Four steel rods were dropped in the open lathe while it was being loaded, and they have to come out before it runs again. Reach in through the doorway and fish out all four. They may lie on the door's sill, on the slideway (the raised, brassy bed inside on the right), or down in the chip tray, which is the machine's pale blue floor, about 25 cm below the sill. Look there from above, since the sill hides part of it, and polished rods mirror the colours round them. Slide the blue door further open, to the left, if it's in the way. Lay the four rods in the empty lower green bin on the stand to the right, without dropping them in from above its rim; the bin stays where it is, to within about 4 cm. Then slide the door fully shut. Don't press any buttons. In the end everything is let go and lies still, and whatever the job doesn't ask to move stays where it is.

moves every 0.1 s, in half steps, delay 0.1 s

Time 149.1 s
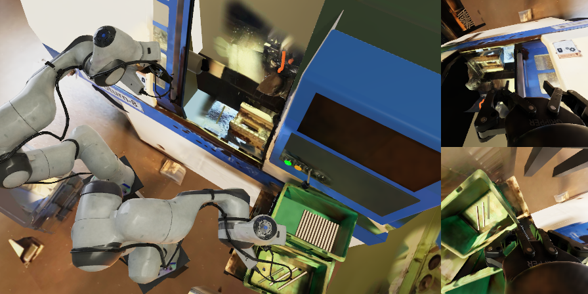C566 R535805291503600507441496581033e425689281 L448739434532590531427503568088e340704334

R470490560496504496500
R470494564496504494500
R470494568496504494500
R469496576496502494500
R476496564496504494500
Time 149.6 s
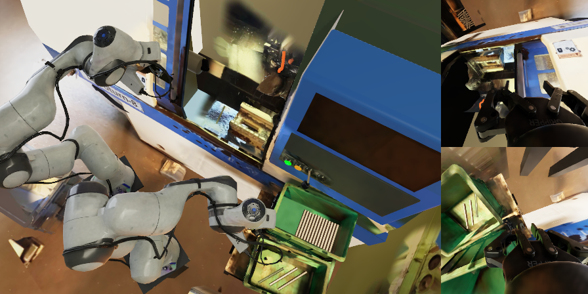C566 R527805305503600507440496580033e418690281 L448739434532590531427503568088e340704334

R478496565496504494500
R480498569498504494500
R479500579498502494500
R486500567498502494500
R488500571498502494500
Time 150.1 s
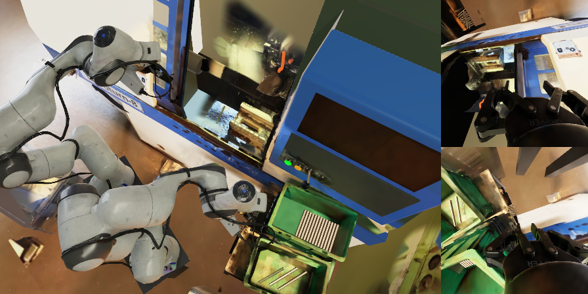C566 R520806319502600507438496578033e415691281 L448739434532590531427503568088e340704334

R490500575498502494500
R491502587498502494500
R497502576498504494500
R501502582500502494500
R503502590
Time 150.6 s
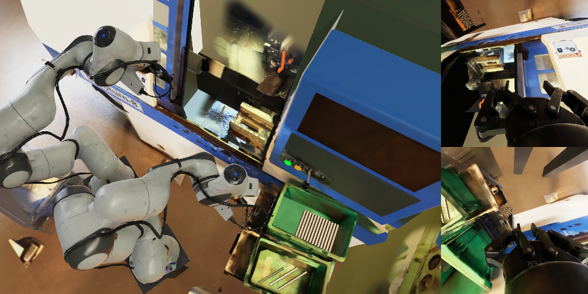C566 R515806331503600506436498577033e415691281 L448739434532590531427503568088e340704334

R504502602502500498500
R508504592
R510508600502500502500
R510510606502500504500
R509512618502498504500
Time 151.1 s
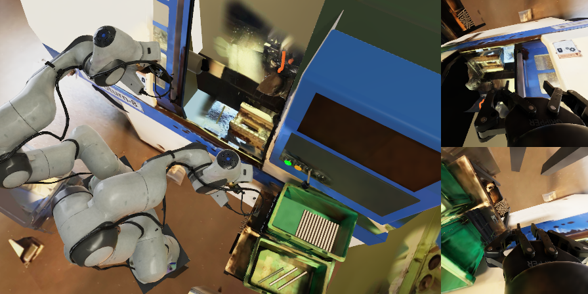C566 R511805344504600506434498575033e417691282 L448739434532590531427503568088e340704334

R512512605
R512514607502500504500
R513514611502500504500
R513512619502498504500
R514512603
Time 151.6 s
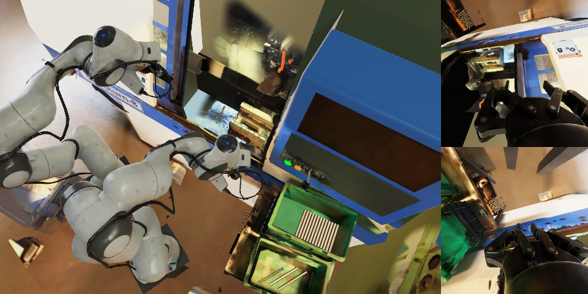C566 R509806359502600508432495573033e425689286 L448739434532590531427503568088e340704334

R516512605500498502500
R518514607500498502500
R519514617500496502500
R518516603
R519518609
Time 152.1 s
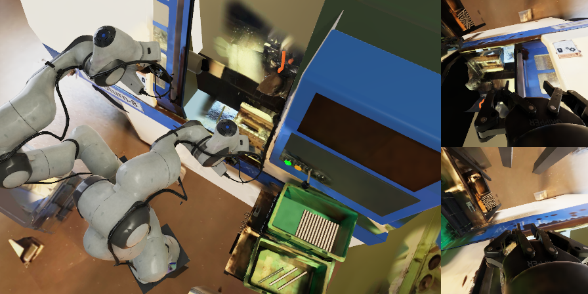C566 R507806374499600508430494571033e435689290 L448739434532590531427503568088e340704334

R519520613502498502500
R517520623502498502500
R519518609
R519520611504498502500
R519522615504498502500
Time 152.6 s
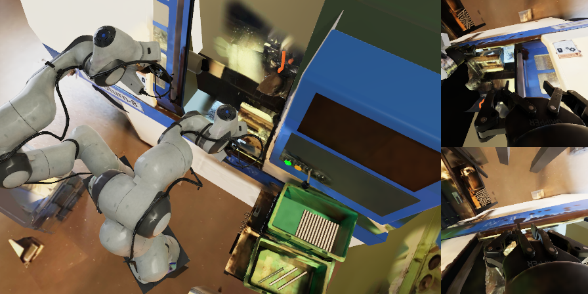C566 R506808389497600508427493568033e447690296 L448739434532590531427503568088e340704334

R517524623504498502500
R517522609
R515528613504500504500
R517532613
R517534621502500504500
